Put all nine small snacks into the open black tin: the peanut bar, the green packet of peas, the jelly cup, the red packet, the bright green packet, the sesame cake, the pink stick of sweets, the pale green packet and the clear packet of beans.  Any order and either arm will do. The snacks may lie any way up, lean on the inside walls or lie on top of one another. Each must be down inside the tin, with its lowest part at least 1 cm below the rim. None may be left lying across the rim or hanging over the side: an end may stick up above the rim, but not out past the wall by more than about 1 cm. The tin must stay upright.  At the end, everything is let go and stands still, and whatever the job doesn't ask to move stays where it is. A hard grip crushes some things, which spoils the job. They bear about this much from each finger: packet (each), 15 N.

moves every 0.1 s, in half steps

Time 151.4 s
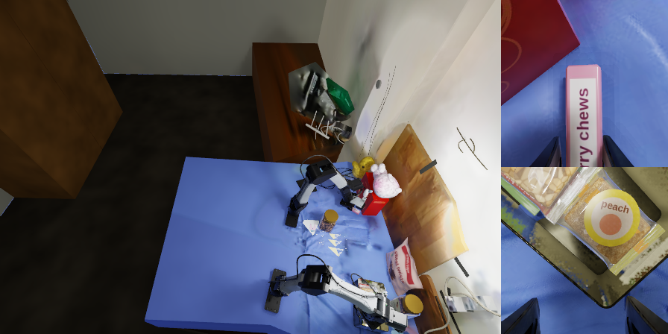C552 R628815293516598512552502415057 L660843439547587482439517423028

R450456494504544489500 L502498500500500500494
R450456494504546489500 L502498500500500500494
R446456495502546489500 L502498500500500498495
R442458498502546489500
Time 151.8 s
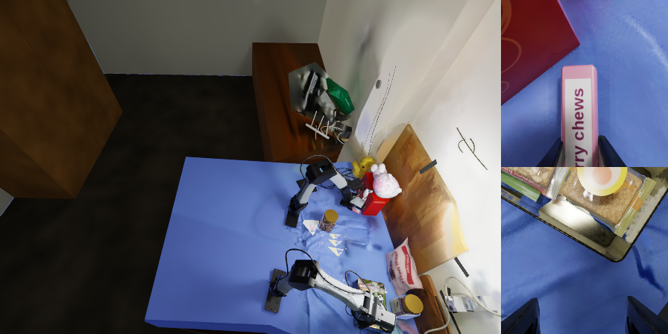C552 R617809292523597509529502404057 L660843439547587482439517423022

R449466499500540492500
R458470497499532494500
R478480494499522496500 L490472490499504496507
R489488494497512496500 L478446484498508492500
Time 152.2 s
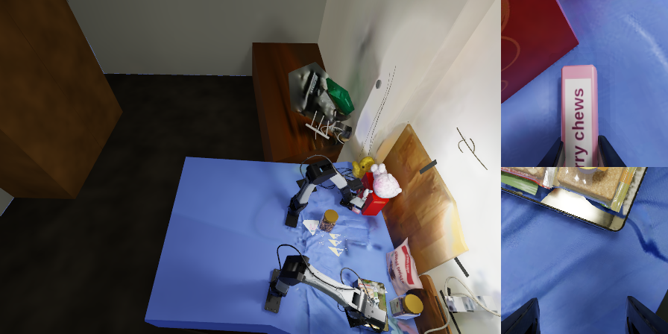C552 R611806292527596506515502401057 L659842439546587482439516423022

R493492495498506498500 L480442484500508490500
R495490495496504499500 L476432474498512488500
R497488495495504497500 L462438463495514495500
R497488495495502497500 L461430453494516499500
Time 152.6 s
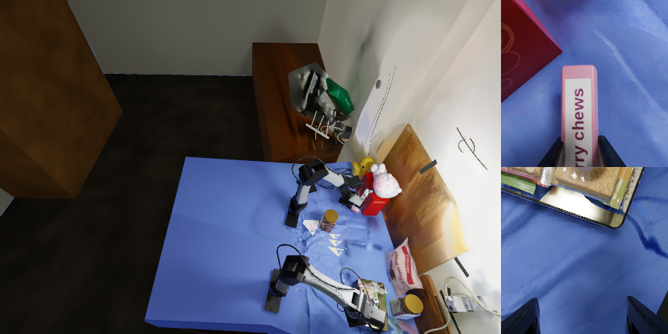C552 R611806292526596506513503401057 L655833437547586479436517425022

R497488495 L473422449493516497500
R499492496 L486422454493516495500
L507410454494514491500
L514404448494512493500
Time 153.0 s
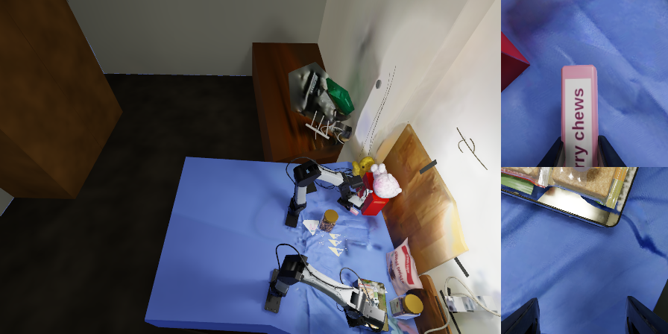C552 R611805291527596504512501401057 L649825429541587473430511429022

L515408437493510495500
L519412433493508497500
L518424429492504500500
L517434425495502503500
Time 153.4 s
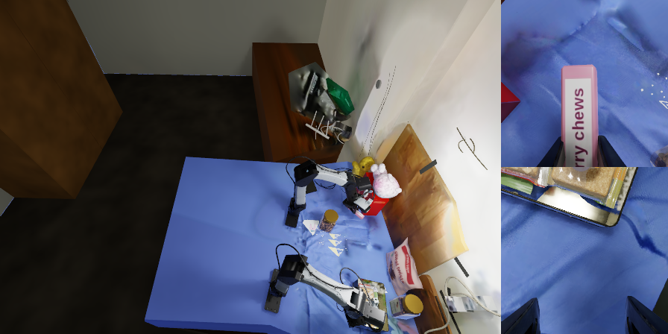C552 R611805291527596504512501401057 L650813417537587468424508436022

L513454424495498505500
L512470422497496507500
L511478426500494508500
L509480425499492506500
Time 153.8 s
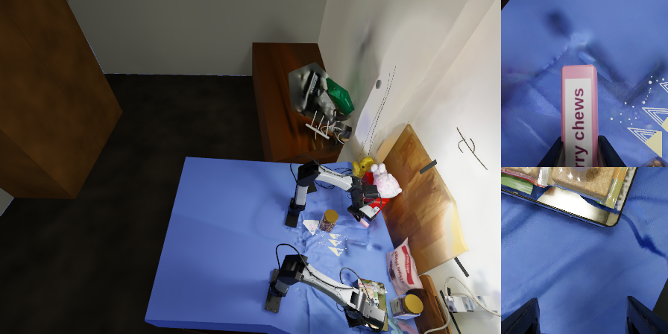C552 R611805291527596504512501401057 L651808403531588464420504440022

L509480425501492504500
L509480425500490502500
L511482426500490502500
L509486427502490502500
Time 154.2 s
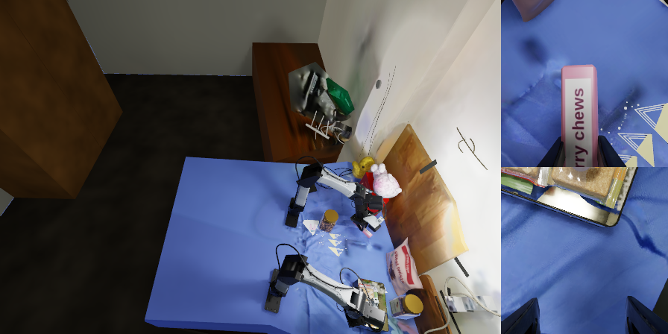C552 R611805291527596504512501401057 L650807388528589463419502442022

L511488424502490500500
L508488423502490500500
L510488422500490498500
L512488422500490498500
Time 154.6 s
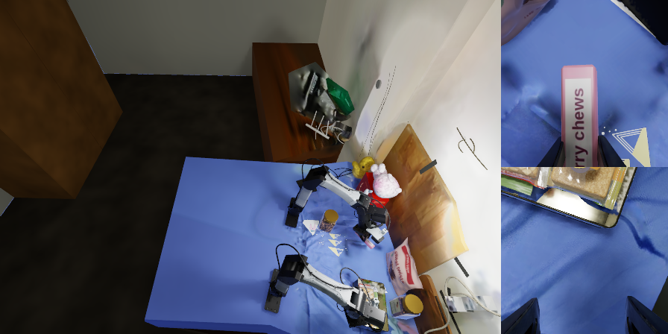C552 R611805291528596504512501401057 L649808372526590464418500443022

L512490422499490496500
L512490420501492496500
L512490420501492496500
L512492420501492496500
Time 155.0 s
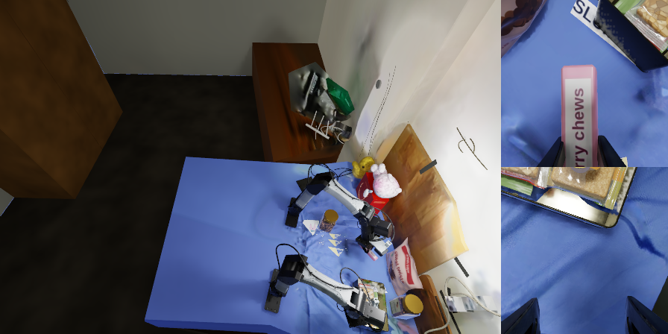C552 R611805291528596504512501401057 L648808357525590463417500444022

L510496420502492498500
L508498423502492498500
L506500423502492498500
L506500421500492498500
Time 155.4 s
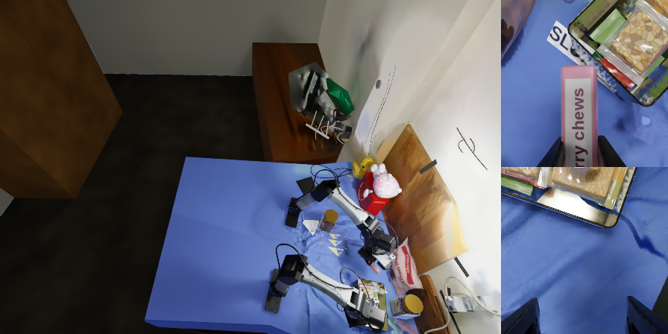C552 R611805291528596504512501401057 L647809343524590463416500445022

L506502421500492498500
L506510421499494496500
L506516423501494496500
L507518425501494496500
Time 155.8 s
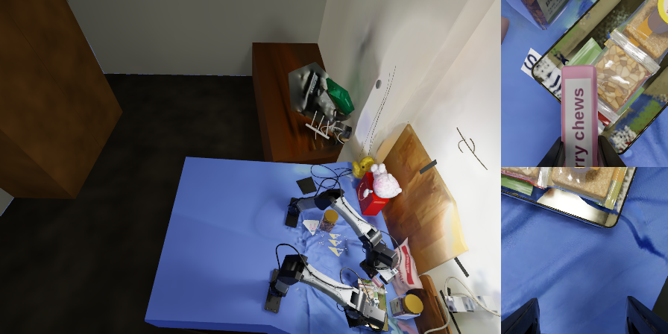C552 R611805291528596504512501401057 L646812330523590462416499446022

L506528429499496496500
L506534441499496496500
L510534451499496494500
L512528459499496494500
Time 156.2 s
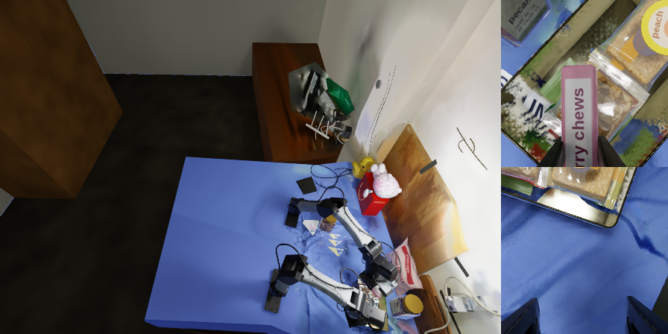C552 R611805291528596504512501401057 L645819320522590462415499448022

L513510473499494494500
L514508481497494495500
L515508485496494493500
L514514487496496493500
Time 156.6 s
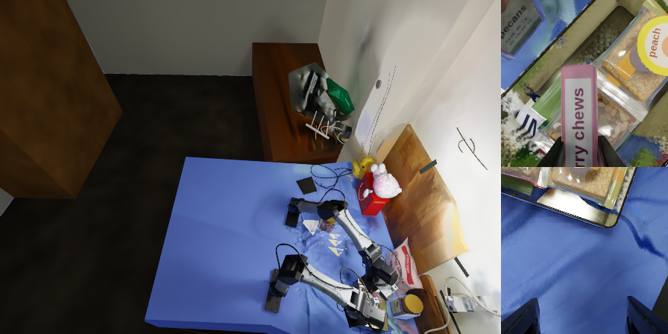C552 R611805291528596504512501401057 L646821315524588459414499448022

L509526494
L504536501504496499500
L501540504506496501500
L500540502506496501500
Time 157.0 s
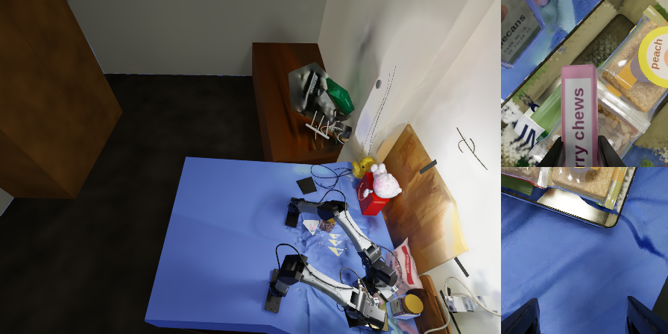C552 R611805291528596504512501401057 L647823314525587458414499448022

L500538502506498499500
L501534504506498499500
L499528506506496501500
L502524508506496501500
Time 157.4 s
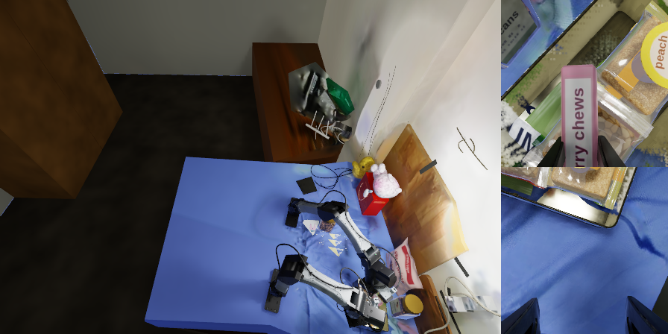C552 R611805291528596504512501401057 L646825313525587458414499449022

L501520506506496499500
L501520506506496499500
L501520506506496499500
L501518506
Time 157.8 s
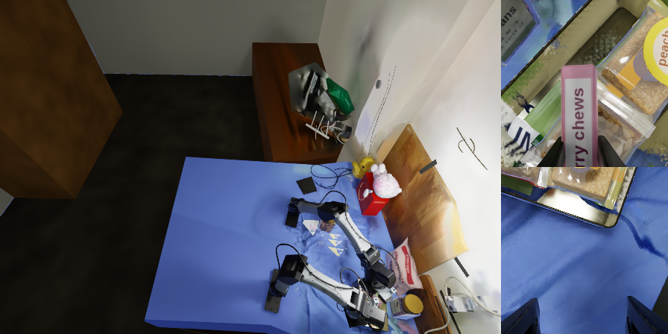C552 R611805291528596504512501401057 L646827314525588459414500448022

L503512505
L503504504
hold
hold
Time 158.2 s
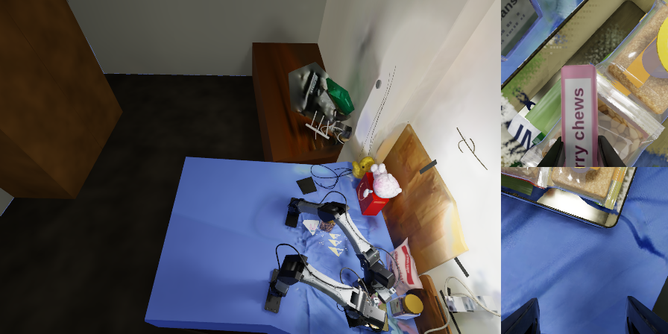C552 R611805291528596504512501401057 L647828314526588461415501447022

hold
hold
L500498500498500500519
L500498500498500500519
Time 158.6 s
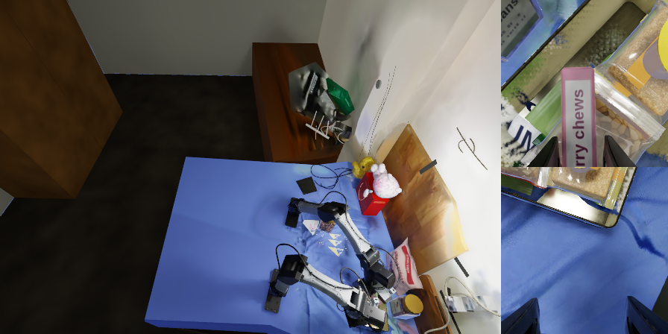C552 R611805291528596504512501401057 L647828314526588460415501447035

L500498500500500502510
L500494500
L500494498
L501492496
